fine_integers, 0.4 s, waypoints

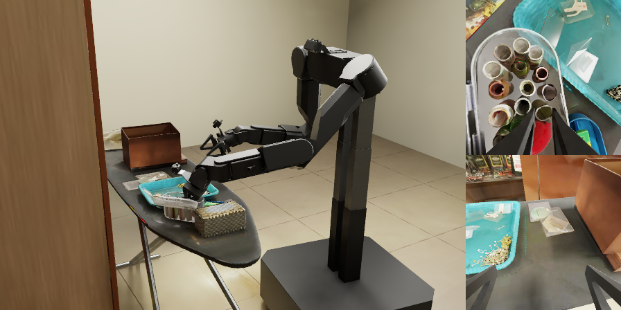R 449 -239 107, 93 -2 -36, -3 -100 -2, 99. L 618 103 61, 25 -47 -85, -69 -70 19, 19. Camera 1033 1686 823, -32 -88 -34, -94 34 0
44864,-23877,10701,25878,-544,17798,9907,61812,10345,6114,25403,-9588,5832,1894

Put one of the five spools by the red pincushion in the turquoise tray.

44864,-23877,10701,25878,-544,17798,9907,60252,10292,16008,25282,-9431,7864,1287
